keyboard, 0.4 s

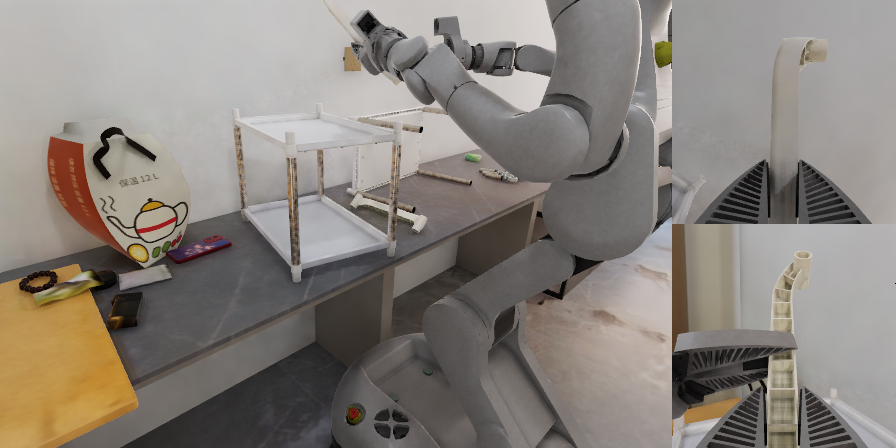R 104 4 1093, -99 0 -11, -11 0 99, 32. L 62 -35 1087, -26 -15 95, 70 -71 8, 26. Camera 503, 0 39 92, 100 0 0

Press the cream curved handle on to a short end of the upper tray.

R> z22 L> x26
